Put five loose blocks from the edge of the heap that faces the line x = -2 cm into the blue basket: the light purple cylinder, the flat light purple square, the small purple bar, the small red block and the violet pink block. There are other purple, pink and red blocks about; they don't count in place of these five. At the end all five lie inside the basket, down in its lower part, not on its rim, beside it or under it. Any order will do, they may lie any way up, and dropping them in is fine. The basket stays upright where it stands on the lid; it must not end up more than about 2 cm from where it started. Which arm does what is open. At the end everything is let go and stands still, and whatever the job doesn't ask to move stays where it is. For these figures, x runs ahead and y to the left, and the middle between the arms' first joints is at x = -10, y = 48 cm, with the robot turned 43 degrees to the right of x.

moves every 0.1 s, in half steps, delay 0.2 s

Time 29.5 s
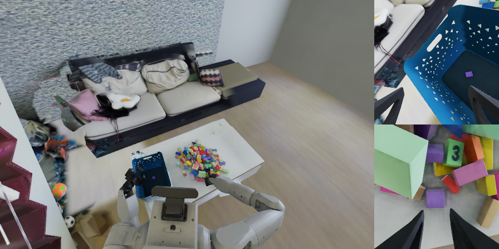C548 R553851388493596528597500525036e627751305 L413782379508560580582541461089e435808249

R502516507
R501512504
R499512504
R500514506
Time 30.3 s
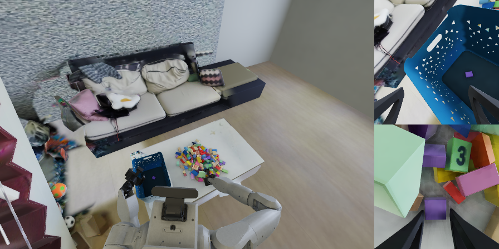C548 R553856390493596528597500525036e625753306 L413782379508560580582541461089e435808249

R504500501500500500492
R504500501
R504500499
R504500499
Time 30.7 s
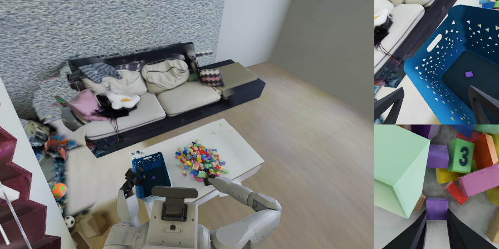C548 R552856389492596528597501525027e625754305 L413782379508560580582541461089e435808249

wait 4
R503486499500500500472
R505472498500500500472
R510448495500500500473
R515428499501502498473
R506416500503500499473
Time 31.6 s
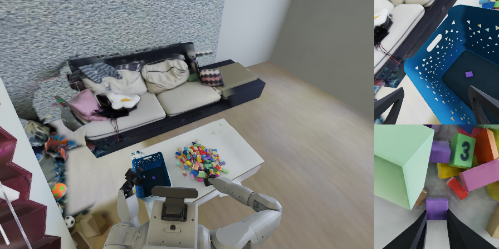C548 R552854388492596527597501525027e626753305 L413782379508560580582541461089e435808249

R492418497504498501490
R474426491503494503490
R465430490505492504490
R458434492507490504490
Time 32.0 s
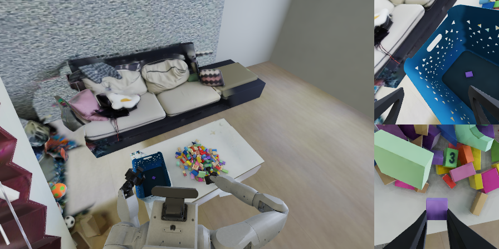C548 R552840387492596528597501526027e630747303 L413782379508560580582541461089e435808249

R453436494508488503490
R451440496508488503490
R444442496507488504490e499476523
R442442497507488504490e497476527
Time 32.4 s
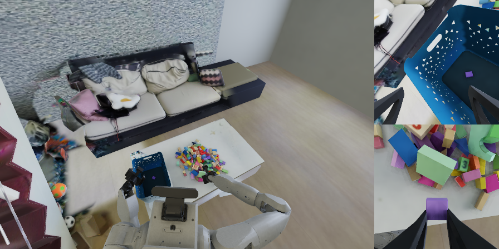C548 R544828385488595530595501532027e631744303 L413782379508560580582541461089e435808249

R441438501509488505490
R435438505509486505490
R431448497507486504490
R432452496507488504490
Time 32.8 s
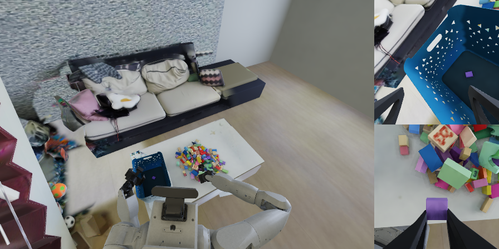C548 R535818384483593533592502540027e631741306 L413782379508560580582541461089e435808249

R430450495507488504490e483488537
R430452495507486504490e482484540
R430450499509486505490
R428450501511486506490
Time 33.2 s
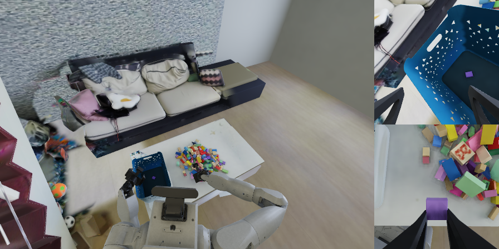C548 R523811382478591535588503547027e628741312 L413782379508560580582541461089e435808249

R427456496509488505490
R426460494507488504490
R424460495507486504490e469490546
R422462494507486504490e467488548
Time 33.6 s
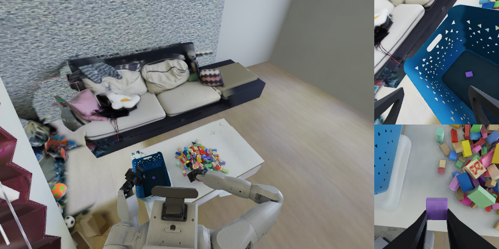C548 R510803382473589537584503554027e624740319 L413782379508560580582541461089e435808249

R424460495509486505490
R422462494508486507490
R423468490506486506490
R423470490507488504490
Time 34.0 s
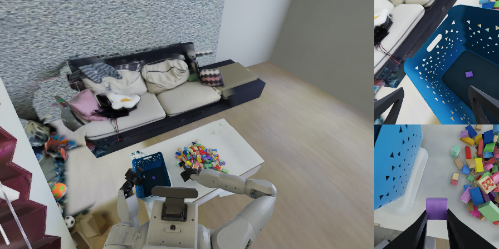C548 R496797381467586538579503562027e617740327 L413782379508560580582541461089e435808249

R420470492509488505490
R418472493509486505490e450492548
R419476491507486504490e450490548
R420476493507486504490
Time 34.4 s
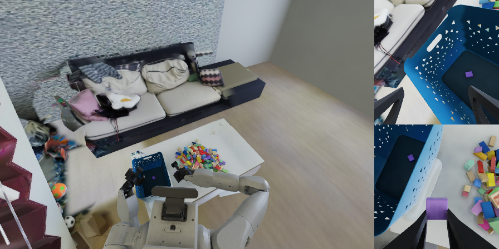C548 R482792379461584539573502568027e609741334 L413782379508560580582541461089e435808249

R420476493509488505490
R424484488505490504490
R434490488503492503490
R446492492503496503490
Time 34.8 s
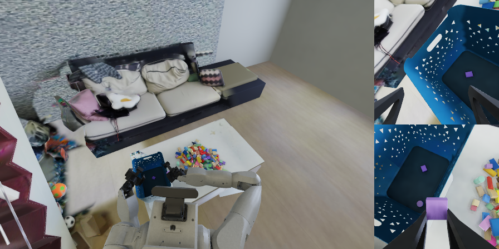C548 R468789378456581539568501574027e600741342 L413782379508560580582541461089e435808249

R458494494
R466496495e470492519
R470496494e475488519
R478494497
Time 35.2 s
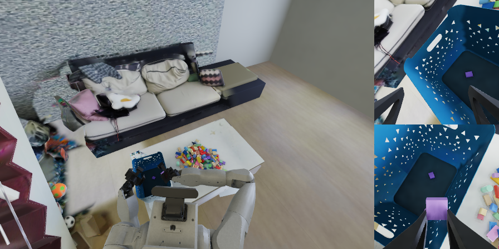C548 R459788376454580540566500575027e592742346 L413782379508560580582541461089e435808249

R481492500
R482494498500498500490
R482494498
R484494499
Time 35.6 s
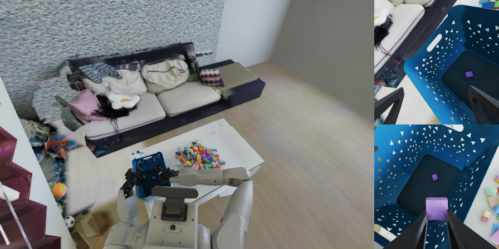C548 R455788376454580539566500575027e588741348 L413782379508560580582541461089e435808249

R488494498502498501524
R490494499502500501524
R494494500502500501522
R496496501500500500505e496490505
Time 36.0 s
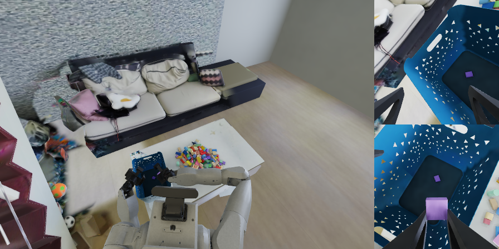C548 R452788375454580539565501576036e586741349 L413782379508560580582541461089e435808249

R498496499
R497494501
R496496499
R497498497
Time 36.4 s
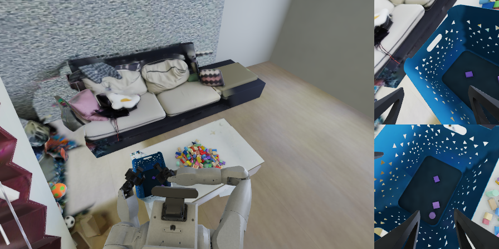C548 R452788376454580539565500576048e586741350 L413782379508560580582541461089e435808249

hold
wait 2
R513500505
R529500508
R553504512
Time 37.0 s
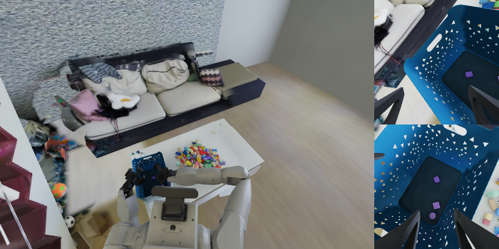C548 R452787376454580539565500576048e586740350 L413782379508560580582541461089e435808249

R577508522499504497500
R586514526496506494500
R585514523494506492500
R582514520494506492500
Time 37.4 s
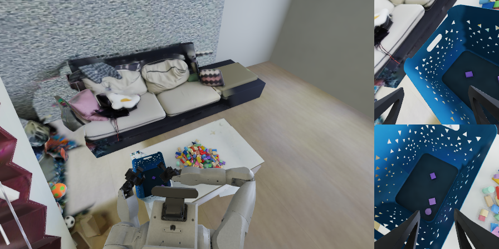C548 R461788378454580538565501576048e594738347 L413782379508560580582541461089e435808249

R580516519492506493500e552494465
R580520519492506493500e551496463
R580522519492508493500
R578524518492508493500
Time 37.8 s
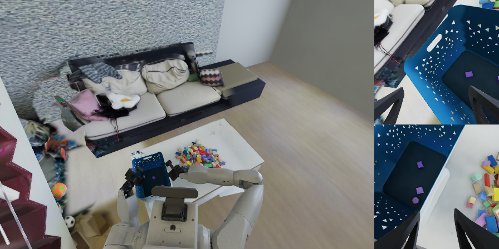C548 R475790381459584536568501574048e604736341 L413782379508560580582541461089e435808249

R578526518492508493500
R581528517492508493500
R580526519493506491500
R580528519493506491500
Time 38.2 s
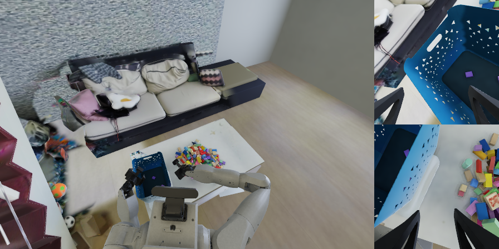C548 R489795384464587533571503570048e612734335 L413782379508560580582541461089e435808249

R578528520494508492500
R578530518494508494500
R579532517492506493500
R578532518493508491500
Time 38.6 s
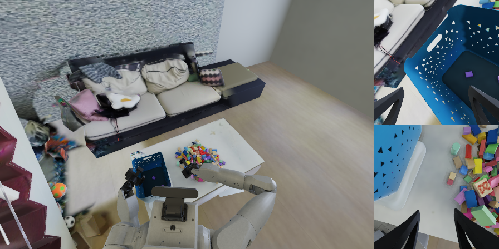C548 R503800387469590530574503568048e618733330 L413782379508560580582541461089e435808249

R578532520493508491500e523506470
R574532517494506494500e521508471
R575538515492506493500
R577544510491508490500
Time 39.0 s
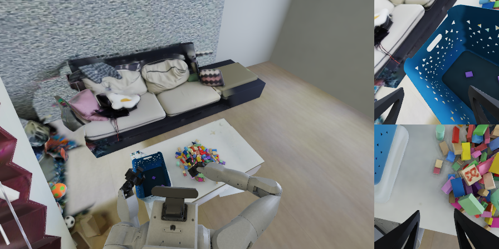C548 R516805391475593527576502565048e622732325 L413782379508560580582541461089e435808249

R573542515493508491500
R571540514492506493500
R573542515492506493500
R573544515493508491500
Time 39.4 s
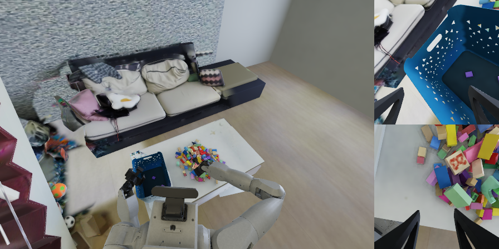C548 R529812394480595523579502561048e625732321 L413782379508560580582541461089e435808249

R571544514493508491500
R566548512492506493500
R566550512492506493500e504514489
R566552512494506494500e502518488
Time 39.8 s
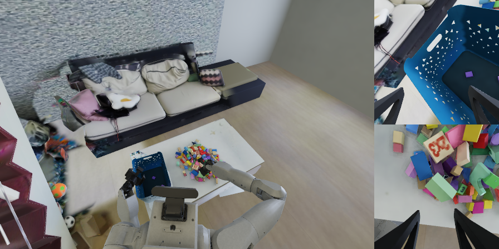C548 R541820397486597519581501558048e627733319 L413782379508560580582541461089e435808249

R563556509493504496500
R539536503
R534532505
R527534507
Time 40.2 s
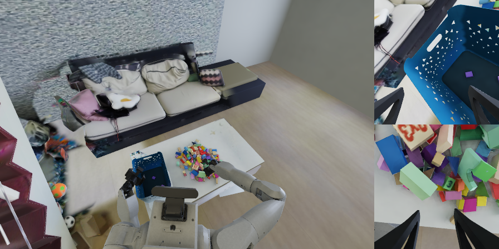C548 R553830399489598515583501556048e627735318 L413782379508560580582541461089e435808249

R533538509e497522490
R522526503e497522490
R508528494
R506528494
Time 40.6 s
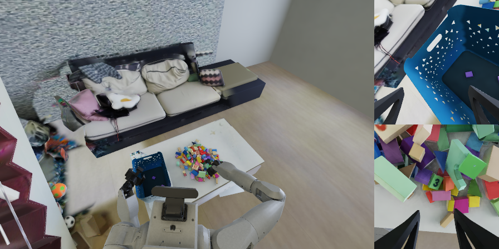C548 R559835402490598515583500555048e626737317 L413782379508560580582541461089e435808249

R508526503
R508520503
R504518499
R503518499
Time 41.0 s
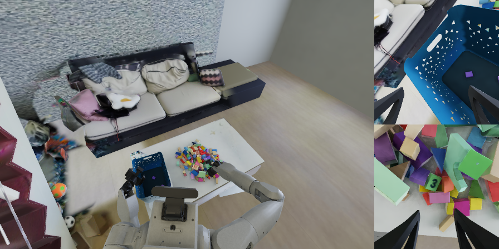C548 R560839402490598515583500555048e626739317 L413782379508560580582541461089e435808249

R504518499e495520496
R504520499e493520496
R504518495
R504512493
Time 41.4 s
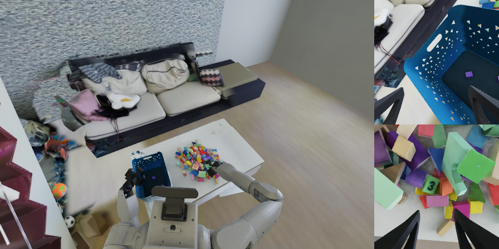C548 R560842403490598515583500555048e625740317 L413782379508560580582541461089e435808249

hold
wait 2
R500514500499502497500
R497522503
R496522501
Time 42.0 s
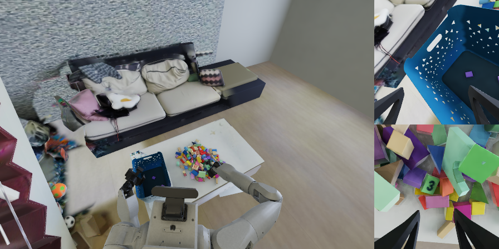C548 R561843402490598514583500555048e624742317 L413782379508560580582541461089e435808249

R494518500
R499516502
R501518503
R501516498
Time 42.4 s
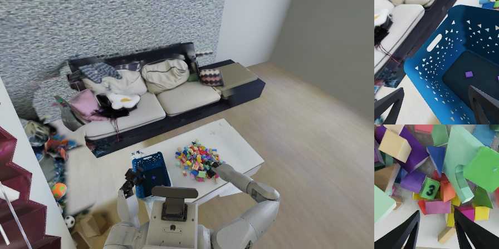C548 R560847403491599514584500555048e623744318 L413782379508560580582541461089e435808249

R499518497
R498518499
R500512500
R499508497e498512493
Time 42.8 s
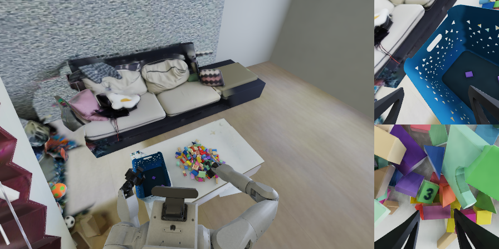C548 R560849404491599514584500554048e622745318 L413782379508560580582541461089e435808249

R499504497500500500487e500510494
R499506496499500502487
R502506494498500499492
R503502497
